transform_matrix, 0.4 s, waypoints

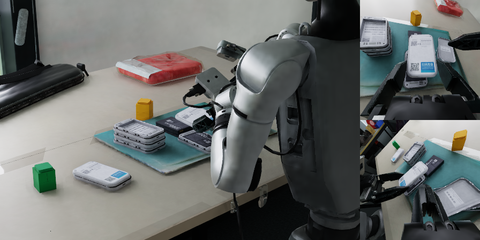R 327 -67 79, 21 81 -54, 76 -48 -43, 0. L 284 3 59, 83 -16 -54, -4 -97 23, 59. Camera -626 849 550, 71 -60 -37, -65 -76 0
right matrix: 0.616 0.760 0.209 0.327 0.322 -0.485 0.813 -0.067 0.719 -0.434 -0.543 0.079; gripper: 0.000
left matrix: 0.562 -0.036 0.826 0.284 0.173 -0.972 -0.160 0.003 0.809 0.232 -0.541 0.059; gripper: 0.059

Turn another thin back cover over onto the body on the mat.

right matrix: 0.536 0.823 0.187 0.332 0.476 -0.477 0.739 -0.071 0.698 -0.307 -0.648 0.076
left matrix: 0.581 -0.003 0.814 0.282 0.046 -0.998 -0.036 0.009 0.813 0.058 -0.580 0.045; gripper: 0.049
